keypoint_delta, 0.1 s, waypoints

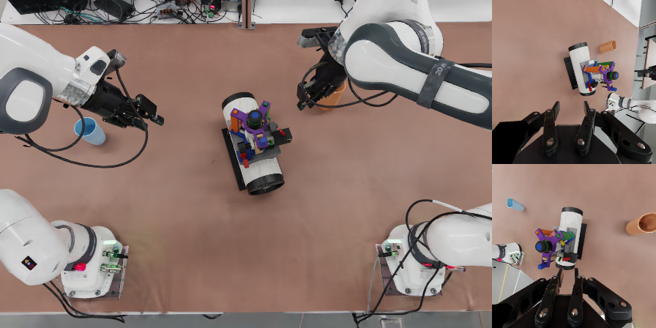R 159 670 420, -29 95 -11, 85 31 43, 26. L -244 666 361, 53 85 1, 85 -53 1, 54. Camera 1038, 0 94 35, 100 0 0

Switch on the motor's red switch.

R454526456533517553531499543 L499500499505497501498503502
